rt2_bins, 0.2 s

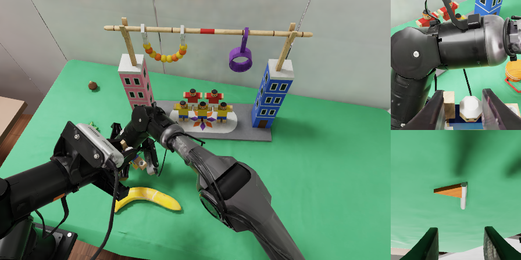R 237 233 56, -29 58 -76, -89 -46 -1, 33. L 193 110 281, 74 -43 -53, -49 -87 2, 26. Camera 10 -66 724, 49 11 -86, 21 -98 0

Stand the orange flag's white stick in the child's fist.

0 128 128 128 128 128 128 173 128 128 128 128 128 128 255
